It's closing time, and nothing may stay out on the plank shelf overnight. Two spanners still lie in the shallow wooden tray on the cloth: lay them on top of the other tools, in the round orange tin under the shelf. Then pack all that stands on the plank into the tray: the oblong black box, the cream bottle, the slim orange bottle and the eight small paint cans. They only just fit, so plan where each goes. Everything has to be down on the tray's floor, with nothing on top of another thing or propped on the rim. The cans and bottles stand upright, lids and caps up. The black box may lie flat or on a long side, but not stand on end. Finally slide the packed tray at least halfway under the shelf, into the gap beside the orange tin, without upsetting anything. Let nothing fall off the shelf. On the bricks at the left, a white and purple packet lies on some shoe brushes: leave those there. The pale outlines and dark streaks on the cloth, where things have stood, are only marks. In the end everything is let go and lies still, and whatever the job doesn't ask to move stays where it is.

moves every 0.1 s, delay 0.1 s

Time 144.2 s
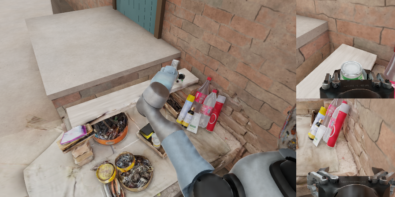C544 R670715375473559576595500533104e669677229 L559682500538557573588502453051e500612364

L497508431499493498490e451498462
L495516434499492499490e458506466
L494521437500491498490
L496529437499491498490
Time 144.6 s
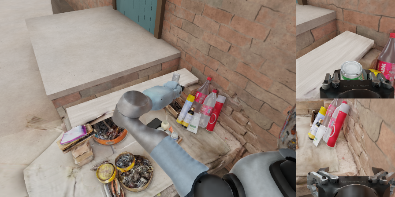C544 R670715375473559576595500533104e669677229 L553687475527556578594502466051e481611350

L492533438499490498490
L492534439499490498490
L490535440499490499490
L490534440499490499490
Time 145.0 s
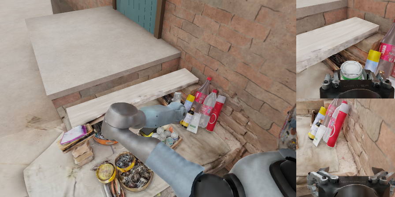C544 R670715375473559576595500533104e669677229 L547700451515556581598500482051e472616342

L490535440499490499490
L490536441498490499490
L490537442498490499490
L489537443499490499490
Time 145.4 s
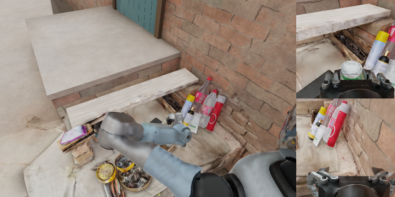C544 R670715375473559576595500533104e669677229 L542712431503557582600500496051e469622338

L488540443499490499490
L488542443498489499490
L490542444498490498490
L493536454499492499490e505533500
